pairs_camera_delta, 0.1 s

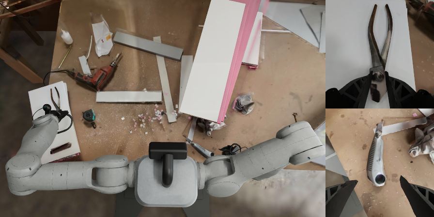R 293 251 1188, -43 0 90, 54 -80 26, 72. L -597 19 1264, -22 -25 94, 93 -35 12, 23. Camera 1306, 0 -31 -95

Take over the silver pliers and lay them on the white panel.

R: position x=+0 y=+0 z=+0 rotation rx=-0.1 ry=+0.1 rz=+0.0 grip=+1 | L: position x=-3 y=-1 z=-2 rotation rx=+0.1 ry=-0.6 rz=-0.2 grip=-23
